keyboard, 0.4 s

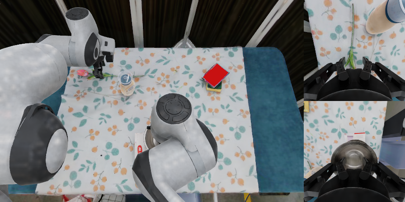R 46 675 126, 0 100 0, 1 0 -100, 62. L -223 769 462, 0 100 -1, 1 -1 -100, 60. Camera 843, 1 93 37, 100 -1 0

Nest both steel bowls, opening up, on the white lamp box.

R> d1 f3 z23
